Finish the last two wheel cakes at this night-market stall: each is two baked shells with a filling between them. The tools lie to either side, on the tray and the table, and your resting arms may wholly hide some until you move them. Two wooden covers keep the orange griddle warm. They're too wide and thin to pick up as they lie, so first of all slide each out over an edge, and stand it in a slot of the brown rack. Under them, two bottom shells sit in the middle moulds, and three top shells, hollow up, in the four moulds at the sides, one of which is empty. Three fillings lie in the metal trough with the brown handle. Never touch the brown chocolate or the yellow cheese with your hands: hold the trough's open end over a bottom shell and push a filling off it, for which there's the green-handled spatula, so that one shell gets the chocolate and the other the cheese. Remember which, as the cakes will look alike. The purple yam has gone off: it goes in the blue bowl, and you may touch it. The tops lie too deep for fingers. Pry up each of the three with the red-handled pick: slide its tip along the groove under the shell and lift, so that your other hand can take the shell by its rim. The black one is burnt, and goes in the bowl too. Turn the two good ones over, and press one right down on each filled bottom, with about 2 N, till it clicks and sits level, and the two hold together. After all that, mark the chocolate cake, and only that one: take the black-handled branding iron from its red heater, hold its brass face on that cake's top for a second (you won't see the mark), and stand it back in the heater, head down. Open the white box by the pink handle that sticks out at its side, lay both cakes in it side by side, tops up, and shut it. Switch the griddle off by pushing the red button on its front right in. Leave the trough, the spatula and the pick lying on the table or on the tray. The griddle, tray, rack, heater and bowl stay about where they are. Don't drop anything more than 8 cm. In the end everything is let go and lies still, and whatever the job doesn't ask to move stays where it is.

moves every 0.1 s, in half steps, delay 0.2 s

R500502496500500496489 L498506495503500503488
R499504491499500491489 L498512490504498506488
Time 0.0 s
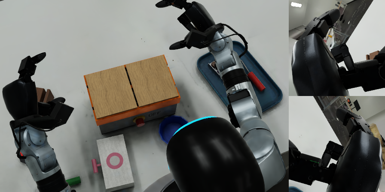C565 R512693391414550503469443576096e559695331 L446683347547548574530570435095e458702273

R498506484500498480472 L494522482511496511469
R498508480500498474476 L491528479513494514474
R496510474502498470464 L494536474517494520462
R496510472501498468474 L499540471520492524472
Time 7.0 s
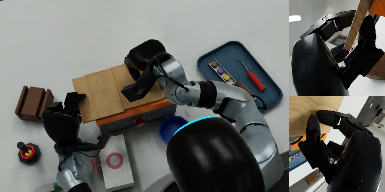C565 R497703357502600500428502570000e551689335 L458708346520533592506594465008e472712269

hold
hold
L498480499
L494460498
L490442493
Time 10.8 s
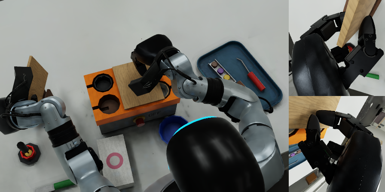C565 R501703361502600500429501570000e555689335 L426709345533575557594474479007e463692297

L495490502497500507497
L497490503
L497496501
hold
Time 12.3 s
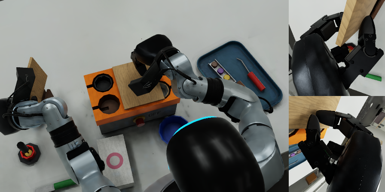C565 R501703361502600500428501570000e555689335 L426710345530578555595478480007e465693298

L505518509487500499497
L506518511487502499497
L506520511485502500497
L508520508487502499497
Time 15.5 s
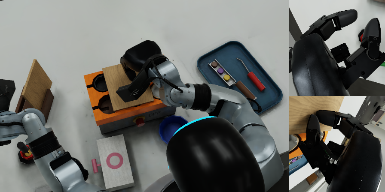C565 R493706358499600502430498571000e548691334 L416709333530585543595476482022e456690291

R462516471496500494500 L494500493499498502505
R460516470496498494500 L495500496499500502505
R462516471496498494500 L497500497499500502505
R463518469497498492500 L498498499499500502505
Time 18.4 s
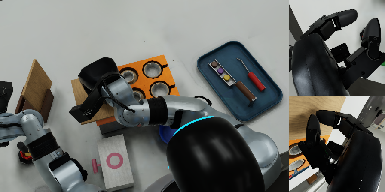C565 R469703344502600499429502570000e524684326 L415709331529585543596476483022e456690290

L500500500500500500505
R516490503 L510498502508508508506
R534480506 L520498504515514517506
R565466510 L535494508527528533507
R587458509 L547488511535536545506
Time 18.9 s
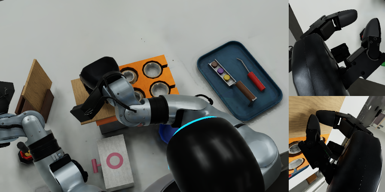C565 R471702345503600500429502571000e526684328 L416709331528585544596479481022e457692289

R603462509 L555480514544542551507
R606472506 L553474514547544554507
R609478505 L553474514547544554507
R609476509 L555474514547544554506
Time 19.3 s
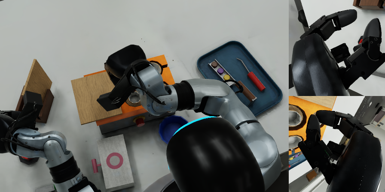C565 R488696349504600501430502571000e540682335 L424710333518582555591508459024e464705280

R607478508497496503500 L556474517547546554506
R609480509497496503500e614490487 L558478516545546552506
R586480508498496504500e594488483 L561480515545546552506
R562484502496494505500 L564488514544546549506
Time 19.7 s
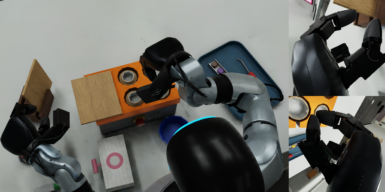C565 R509693352504600500430502572000e559682338 L433708335508571570569547445025e473712269

R529490499496496505500 L564492512545546547505
R513494501 L561494509543546547505
R502496501 L560496506541546546505
R503500503 L559500505541544546505
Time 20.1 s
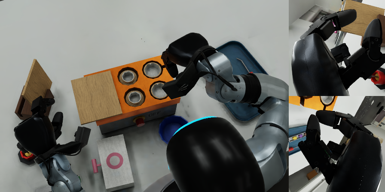C565 R519691353502600500429502570000e571681335 L443705338509553584532578447026e473713263

L549502503535536536505
R503500503 L535506500526526526505
R504502502 L517504496512514512505
R504502502 L502502494506504502505
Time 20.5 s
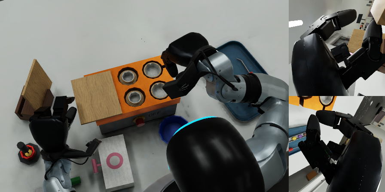C565 R519690353502600500429501570000e571681335 L453704340519537591496593463026e467710264

L494500493503498497505
L492498494502498494505
L492498494502498494505
L492498494502498494505
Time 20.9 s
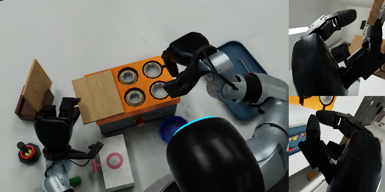C565 R519690353502600499429502570000e571681335 L455705340521535591489594467026e466709265

L492496494502496494505
L493498495502496496505
L494498498501498498505
L500498500500500500505
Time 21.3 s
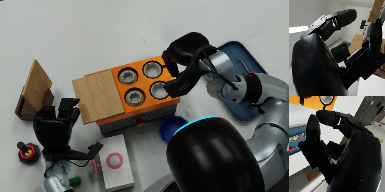C565 R520690353502600499429502570000e571681335 L455705340521534592491594467026e466709265

L500500500500500500505
L500500500500500500505
L503502508500500500505
L505504513500498500505
L512512529500496500500
L516520539497494501500
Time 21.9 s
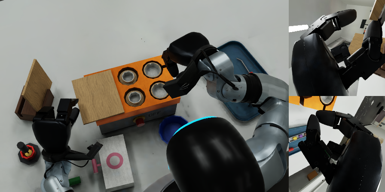C565 R520690353502600499429502570000e571681335 L455704340521533592492594468026e466710265

L515522546497496503496
L512522544
L509518530497500503474
L507516514497500503475
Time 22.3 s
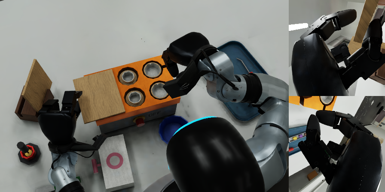C565 R520690353502600499429502570000e571681335 L456706346518532593494595468026e468710270

L505510504497500503485
L505504504
L505504504
L505504504
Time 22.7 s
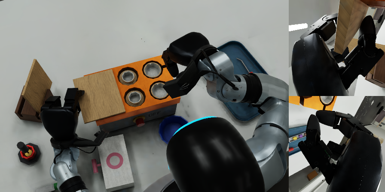C565 R520690353502600499429502570000e571681335 L457707349518533593494594468008e468710273

L506504502
L504504502
L500482500
L497460497
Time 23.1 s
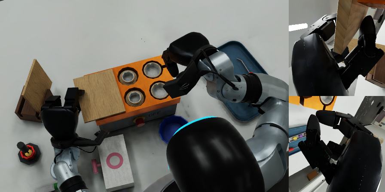C565 R520690353502600499429502570000e571681335 L457707349517533593494594467008e468710273

L492442494
L484434491506498496496
L486452492506498496497
L490472493506500496497
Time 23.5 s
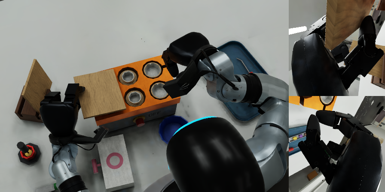C565 R520690353502600499429502570000e571681335 L457702349518537591491593464007e468710272

L492486494
L493490495
L495492496
L495492496
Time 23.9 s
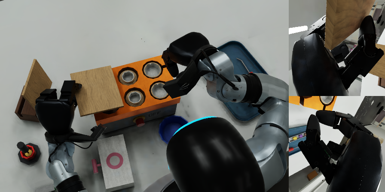C565 R520690353502600499429502570000e571681335 L456698349518536592491593465007e467709272

L495494496
L497496497
hold
hold
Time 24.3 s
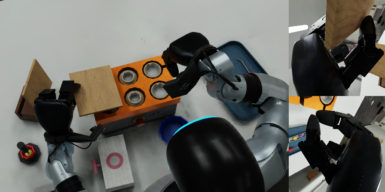C565 R520690353502600499429502570000e571681335 L456698348519534592492594467007e467709272

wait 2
L483492495494494493497
L465486490490490487497
L430470481481480473497
L405458473475474461497
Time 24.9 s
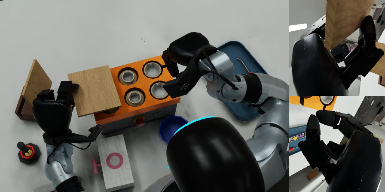C565 R520690353502600499429502570000e571681335 L454697348518535592495594465007e467709271

L392456467469468450497
L388460466466466447497
L397472472467466445497
L404480475467464445497
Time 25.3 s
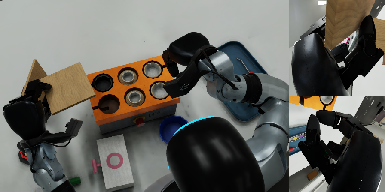C565 R520690353502600499429502570000e571681335 L438691343513547588523584452007e464708270

L417500480465464444497
L425512481463462443497
L438528487462462445497
L446542490460460446497
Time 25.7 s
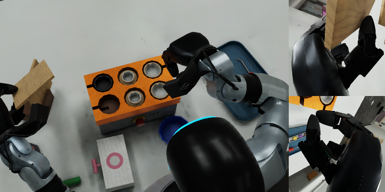C565 R520690353502600499429502570000e571681335 L422688339514559579558560445007e460704273

L460560496458462445497
L470570500458462445497
L482582506458462445497
L491592507457460447497
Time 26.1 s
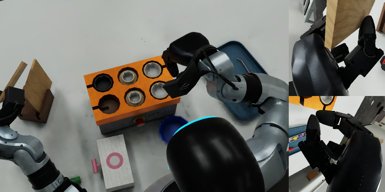C565 R520690353502600499429502570000e571681335 L414695339521569569584524451007e456698280

L494580504465468459497
L497564501471476470497
L496534498481486488497
L496512498488494497497
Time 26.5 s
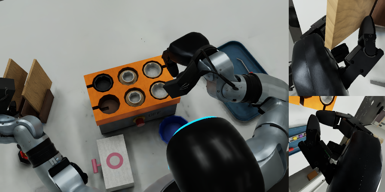C565 R520690353502600499429502570000e571681335 L414708341531574559594487467007e456692288

L496500498494498504497
L496494500495500507497
L496490500497500507497
L496490500497500507497
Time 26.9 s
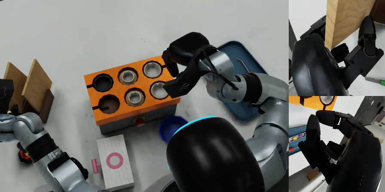C565 R520690353502600499429502570000e571681335 L414713340533575557594479472007e456690290

L497492501
L499494502
L499496502
hold
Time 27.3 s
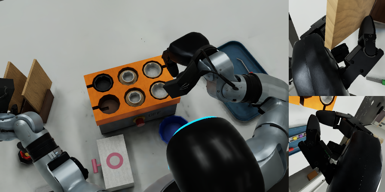C565 R520690353502600499429502570000e571681335 L413712340531577555594481473007e456690291

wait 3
L498504499
L498506499
L498516499
L499526497
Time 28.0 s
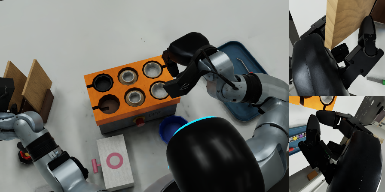C565 R520690353502600499429502570000e571681335 L413711340531577556594482472007e456690291

L501532498496500498497
L502532501494500500497
L502528501492500499497
L503524503487500499497
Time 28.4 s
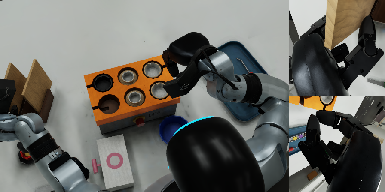C565 R520690353502600499429502570000e571681335 L413714340530578555595483473007e457691291

L503520508485500500497
L503520508482500501497
L500524504480500502497
L500520500484500502497
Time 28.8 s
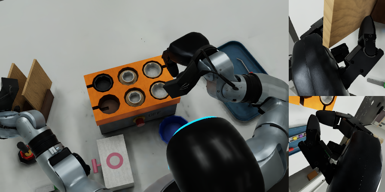C565 R520690353502600499429502570000e571681335 L413717341530582550595482474007e457689293

L501514498491500501497
L501508498
L500504500
hold
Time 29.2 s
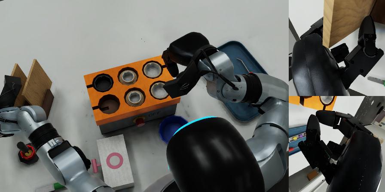C565 R520690353502600499429502570000e571681335 L413720342529585544595480476007e457686296

hold
hold
hold
R518510510497498507514 L502500501500500500526
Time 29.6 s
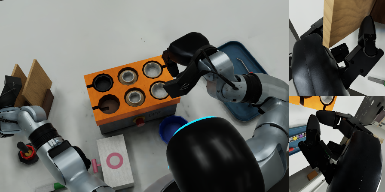C565 R520690353502600499429502570000e572682334 L413720342529585543595480476007e458686296

R535520519493496517508 L500500500500500500526
R567528532490496535517 L496488494500500500519
R585526545488496549517 L491476485500500500514
R601510554490504561523 L498456464496506509511
R603490559494512565519 L506450440491512516509
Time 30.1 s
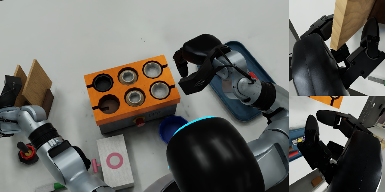C565 R529698357491599490430501571006e580688326 L413719342529585543595480475018e457687294

R608482559494524565521 L541458424484528532511
R612484554493534562517 L568470420480540542510
R609492550491546557516 L589484423479552545511
R602498545488552554512 L590488425479554543510
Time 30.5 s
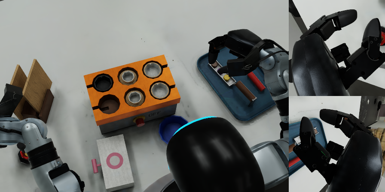C565 R548700367456589486442484580022e588694314 L415713329522592532594489466024e454693282

R590506538488560545510 L585498427478556541510
R580510532486564539508 L580504428479556539509
R561518519485568531507 L578516433478558536508
R546524509485570524506 L576520439480558537507
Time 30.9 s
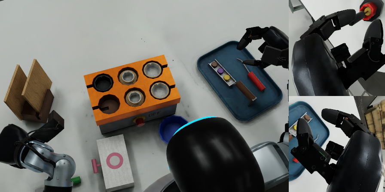C565 R566702375430571501479478595031e587697310 L431714315505599511577503436029e453697261

R526532489485570515505 L575536445479560535506
R516536477483572508505 L574548449479560535506
R501542461482572501505 L559546462482548527505
R492546451481572494505 L544538473486536522505
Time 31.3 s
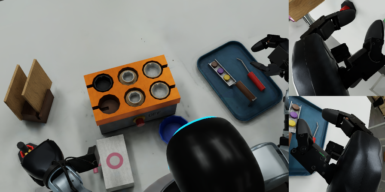C565 R573708375425561526524489596032e584704304 L446721304487599497547503412031e457696244

R481552442478570491505 L520520484494518515505
R478554439479570489500 L503510488497506507505
R479546448482556490500 L493504491497498503505
R480532459486542492500 L492504488497496501505
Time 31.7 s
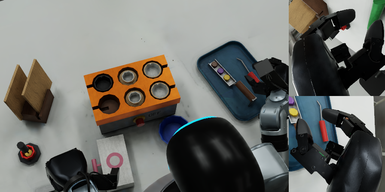C565 R573717367443566549565500576032e574711297 L454727301475597495525502403031e460694239

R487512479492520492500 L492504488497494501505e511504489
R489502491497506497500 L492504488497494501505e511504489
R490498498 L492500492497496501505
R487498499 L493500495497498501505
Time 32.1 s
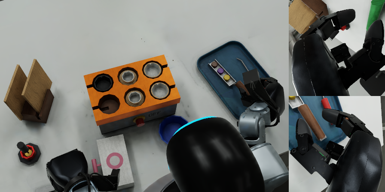C565 R571723361458572555582504557032e565715294 L454727300475597495526501403031e461694238

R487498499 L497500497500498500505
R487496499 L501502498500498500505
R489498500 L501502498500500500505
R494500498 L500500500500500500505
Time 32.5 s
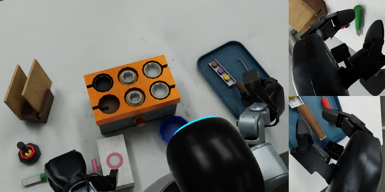C565 R571723361459572556582503557033e564715294 L453727299474596494527501404031e461695238

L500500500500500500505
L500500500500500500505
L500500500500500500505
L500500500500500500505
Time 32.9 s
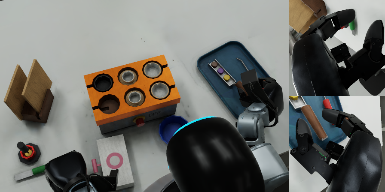C565 R570723361458572555581503558033e564715294 L453727299474596493527501404032e461695238

L470500520500498500505
L439500542500494500505
L421502553498492499505
L415504551496490498505
L444504531496494498505
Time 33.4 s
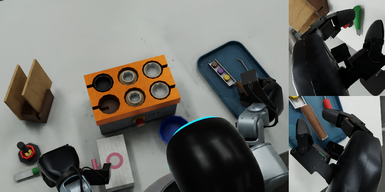C565 R570723360458572555581503558033e564715294 L447727304473596494528502404032e459695241

L472504510497496497505
L491500501499498497505
L495496502502498501505
L495496502502498501505
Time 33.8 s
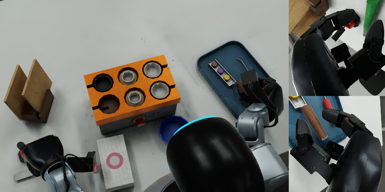C565 R570723360458572555581503558033e564715294 L439728309475596491531499405032e455695247

L495494502502500501505
L497496503502500501505
L498496504502500501505
L499498502500500500505
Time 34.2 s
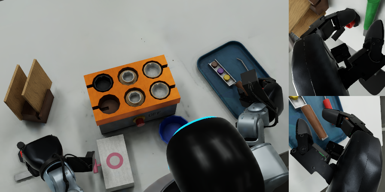C565 R570723360458572555581503558033e564715294 L438727309475596491531500405032e455695247

L500500500500500500505
L500500500500500500505
L500500500500500500505
R498506504 L498508499500500500505
R498512506 L498514499500500500505
R496524509500504500500 L498528499
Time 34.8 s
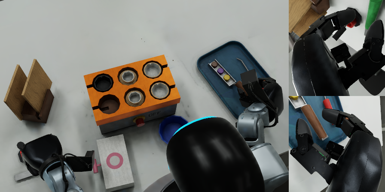C565 R570723360458572555581503558033e564715294 L438727309474596492531500405032e455695247

R495530511 L499538497
R495530511500502500496 L499540497498500499496
R497526512 L500538496
R496516509502500501468 L502526496498500499468
